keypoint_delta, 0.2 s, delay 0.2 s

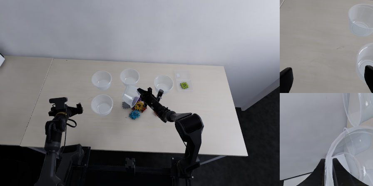R 19 872 517, -66 6 75, -14 97 -20, 7. L -363 832 390, -11 66 74, 99 0 14, 99. Camera 1052, 2 87 50, 100 -2 0

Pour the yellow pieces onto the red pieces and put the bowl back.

R519455483508570498532559502 L500500500504500501496500499
